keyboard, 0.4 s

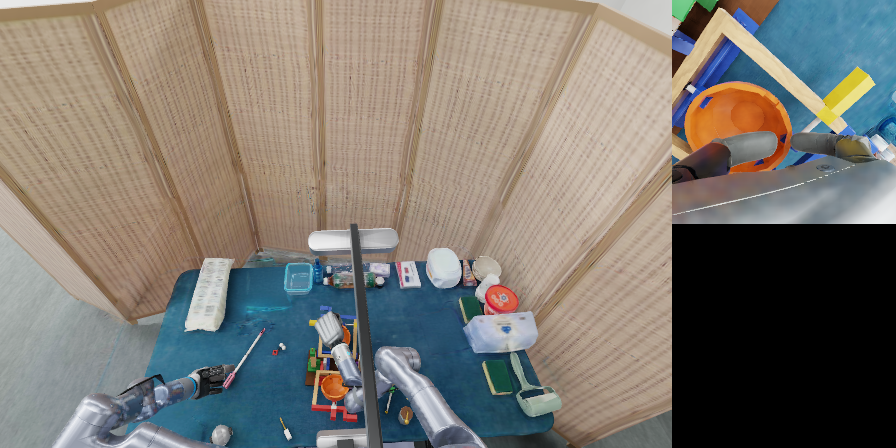R -16 1142 578, 0 93 37, -63 -28 72, 10, tips -9 103 111, -23 122 132, -28 81 85, -45 83 78, -63 85 73. L -316 1073 414, 84 11 53, -34 87 37, 22, tips -5 93 118, 14 118 146, 16 84 79, 34 90 74, 51 88 66. Camera 1247, 0 72 69, 100 0 0

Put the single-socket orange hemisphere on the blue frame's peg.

R> d53 r17 s6 k5 q5 j7 x2 L> z6 thumb 0 0 1
